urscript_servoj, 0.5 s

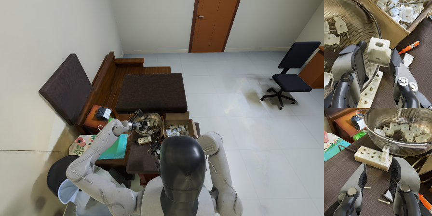R joints 46 -100 -40 -125 91 37 -72, 376 130 132, 82 55 -16, 56 -83 5, 31. L joints -18 -25 7 -94 -20 -27 -39, 511 175 174, 38 -76 -52, -79 -56 25, 29. Camera -107 54 1078, 66 1 -75, -1 -100 -2
servoj([0.8035, -1.7380, -0.7003, -2.1822, 1.5839, 0.6514, -1.2565]) # right
rq_move(190) # right
servoj([-0.3068, -0.4278, 0.1235, -1.6340, -0.3506, -0.4655, -0.6749]) # left
rq_move(194) # left

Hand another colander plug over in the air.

servoj([0.8043, -1.6601, -0.8125, -2.1592, 1.3283, 0.5503, -1.2955]) # right
rq_move(189) # right
servoj([-0.2320, -0.3246, 0.0489, -1.7125, -0.8638, -0.1041, -0.7862]) # left
rq_move(245) # left
